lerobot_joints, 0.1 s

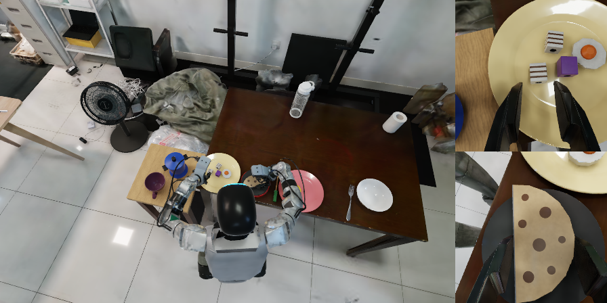R joints -54 -43 34 45 8 -9 79, 307 -128 42, -2 67 -74, 100 1 -2, 60. L joints -42 42 -25 0 -46 51 -4, 361 108 64, 62 -40 -68, -54 -84 0, 32. Camera -149 32 1163, 49 -3 -87, -6 -100 0
{"right_j1.pos": -54.0, "right_j2.pos": -43.0, "right_j3.pos": 33.7, "right_j4.pos": 45.3, "right_j5.pos": 8.2, "right_j6.pos": -9.3, "right_j7.pos": 79.3, "right_grip.pos": 76, "left_j1.pos": -41.9, "left_j2.pos": 42.4, "left_j3.pos": -25.3, "left_j4.pos": 0.1, "left_j5.pos": -45.7, "left_j6.pos": 51.4, "left_j7.pos": -4.3, "left_grip.pos": 40}

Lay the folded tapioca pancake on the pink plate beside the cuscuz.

{"right_j1.pos": -54.0, "right_j2.pos": -43.6, "right_j3.pos": 33.6, "right_j4.pos": 44.1, "right_j5.pos": 8.6, "right_j6.pos": -8.4, "right_j7.pos": 79.4, "right_grip.pos": 70, "left_j1.pos": -41.9, "left_j2.pos": 42.4, "left_j3.pos": -25.3, "left_j4.pos": 0.1, "left_j5.pos": -45.7, "left_j6.pos": 51.4, "left_j7.pos": -4.3, "left_grip.pos": 40}
